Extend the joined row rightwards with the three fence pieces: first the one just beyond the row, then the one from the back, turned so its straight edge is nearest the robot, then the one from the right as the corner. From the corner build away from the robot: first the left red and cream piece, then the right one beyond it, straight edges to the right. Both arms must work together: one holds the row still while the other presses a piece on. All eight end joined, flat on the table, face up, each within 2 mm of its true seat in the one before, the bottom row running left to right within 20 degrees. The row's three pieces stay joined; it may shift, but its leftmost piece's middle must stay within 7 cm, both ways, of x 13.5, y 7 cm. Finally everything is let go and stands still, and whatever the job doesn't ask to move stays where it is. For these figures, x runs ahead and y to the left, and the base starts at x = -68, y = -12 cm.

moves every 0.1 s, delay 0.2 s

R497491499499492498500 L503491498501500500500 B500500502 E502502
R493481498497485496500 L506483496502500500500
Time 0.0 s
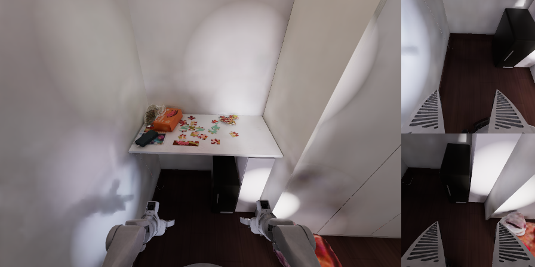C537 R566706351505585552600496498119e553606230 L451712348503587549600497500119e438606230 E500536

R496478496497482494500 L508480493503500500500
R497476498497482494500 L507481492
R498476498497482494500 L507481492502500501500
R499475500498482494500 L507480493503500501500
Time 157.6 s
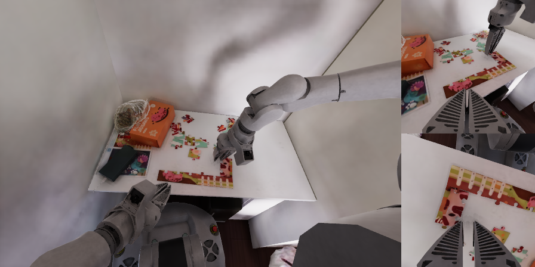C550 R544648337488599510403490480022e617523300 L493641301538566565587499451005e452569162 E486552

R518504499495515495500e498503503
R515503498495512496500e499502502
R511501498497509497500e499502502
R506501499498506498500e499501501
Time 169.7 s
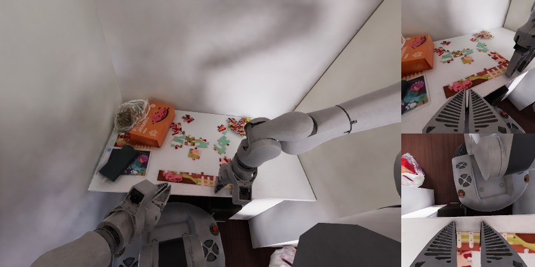C550 R547652303500600501400500504053e619526297 L493641301538566565587499451005e452569162 E486552

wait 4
R500500501
R500500502
R500500502
R500500503
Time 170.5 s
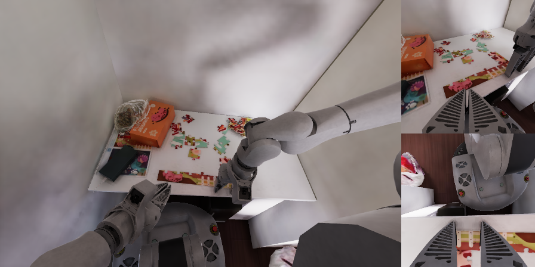C550 R547652304500600501400500503053e619526297 L493640301538566565587499451005e452569162 E486552

R500500503
R500500504
R500500504
R500500505
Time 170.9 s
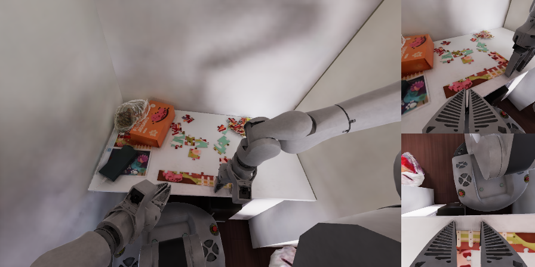C550 R547652304500600501400500503053e619526297 L493640301538566565587499451005e452569162 E486552

R500500506
R500500506
R500500506
R500500506
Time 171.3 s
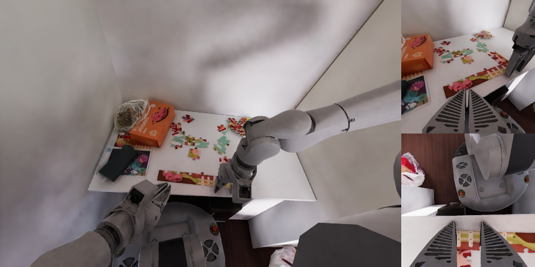C550 R547652304500600500400500502053e619526298 L493640301538566565587499451005e452569162 E486552

R500500506
R500500506
R500500506
R500500506
R500500506
R500500506
R500500505
R500499504
R500499503
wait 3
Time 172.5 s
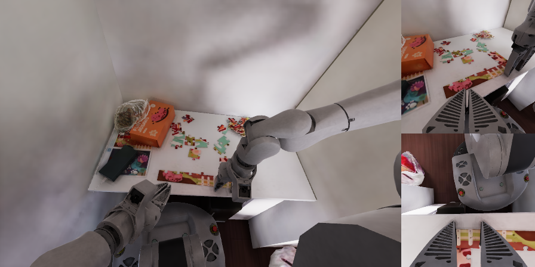C550 R547652305500600501400500503053e619526298 L493640301538566565587499451005e452569162 E486552

hold
R501500501
hold
hold
R501501501
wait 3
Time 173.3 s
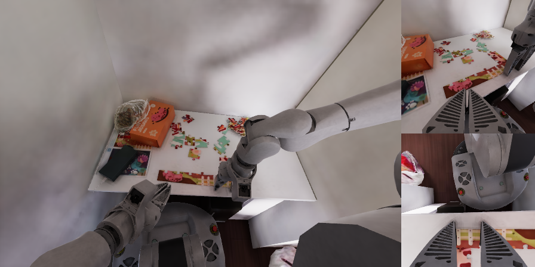C550 R547652305500600502400500503053e619525298 L493640301538566565587499451005e452569162 E486552

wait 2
R499499499
R499498498
R500495499
R501493499
R501482502
R501472506
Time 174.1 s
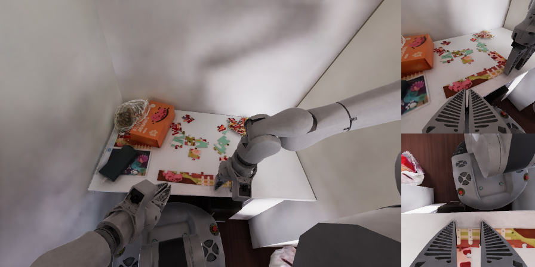C550 R547651305500600502400500503054e619525297 L493640301538566565587499451005e452569162 E486552

R499477513
R499487515
R501492516
R502492516e498488505
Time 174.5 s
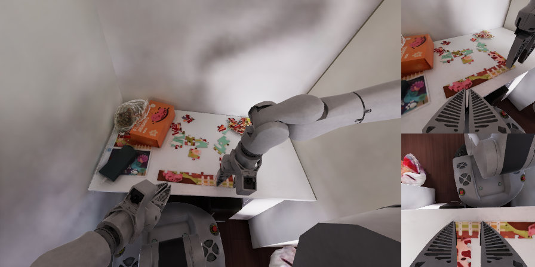C550 R547643307500600501400500503054e621522294 L493640301538566565587499451005e452569162 E486552

R501492516e497487506
R501492516
R501494513
R500496509
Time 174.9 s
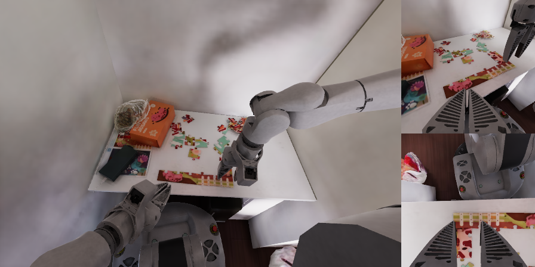C550 R548640313500600501400500503054e620519295 L493640301538566565587499451005e452569162 E486552

R499497509
R499497510
R500498511
R499498510
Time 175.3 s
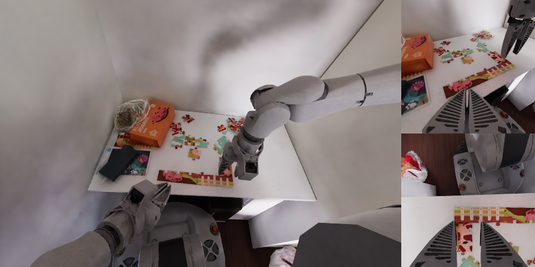C550 R548639316500600501400500503054e620518296 L493640301538566565587499451005e452569162 E486552

R499498509
R500499507
R500499507
R499499507
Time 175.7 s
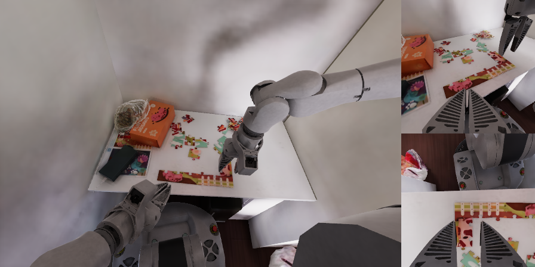C550 R549638319500600501400500503054e619517297 L493640301538566565587499451005e452569162 E486552

R499499506
R499499505
R499499505
R499499504
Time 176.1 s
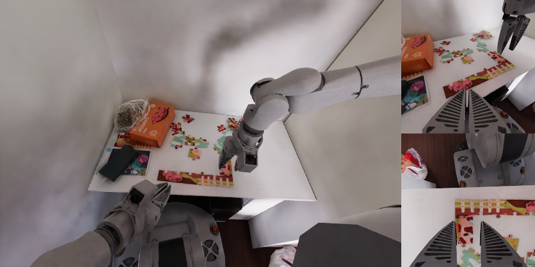C550 R549638322500600501400500503054e619517298 L493640301538566565587499451005e452569162 E486552

R499499503
R499499504
R499500504
R499500504
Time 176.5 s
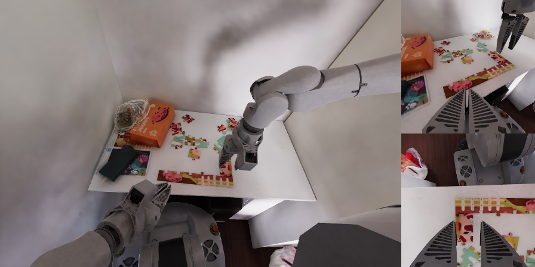C550 R549638323500600501400500503054e619516298 L493640301538566565587499451005e452569162 E486552

R499499503
R499499503
R499500503
R499500503
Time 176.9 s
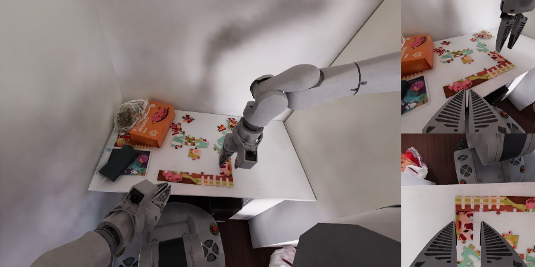C550 R549637324500600501400500503054e618516298 L493640301538566565587499451005e452569162 E486552

R499500503
R499499503
R500500502
R499500502
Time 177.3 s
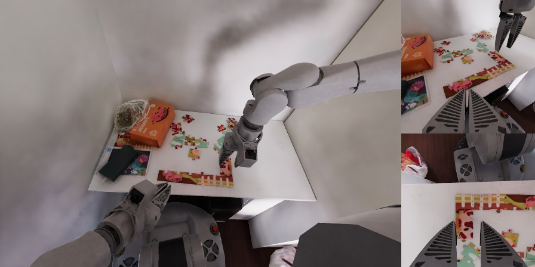C550 R549637325500600501400500503054e618516299 L493640301538566565587499451005e452569162 E486552

R499500502
hold
hold
hold
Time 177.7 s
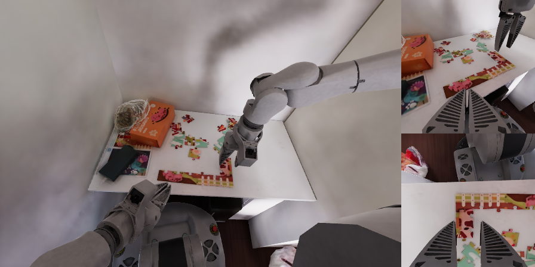C550 R549637326500600501400500503054e618516299 L493640301538566565587499451005e452569162 E486552

hold
hold
hold
hold
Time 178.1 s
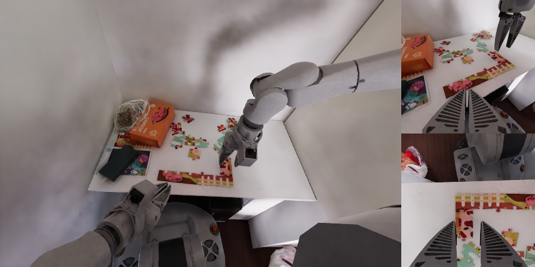C550 R549637326500600501400500503054e618516299 L493640301538566565587499451005e452569162 E486552

hold
hold
hold
hold
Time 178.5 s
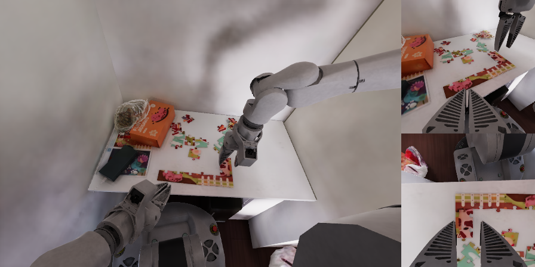C550 R549637326500600501400500503054e618516299 L493640301538566565587499451005e452569162 E486552

hold
hold
hold
hold
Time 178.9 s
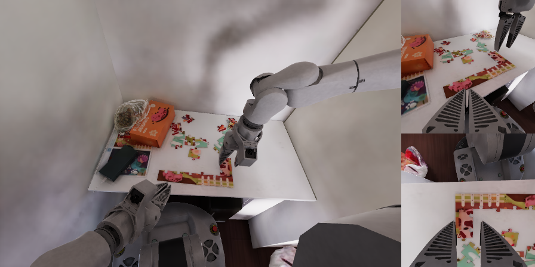C550 R549637326500600501400500503054e618516299 L493640301538566565587499451005e452569162 E486552

done
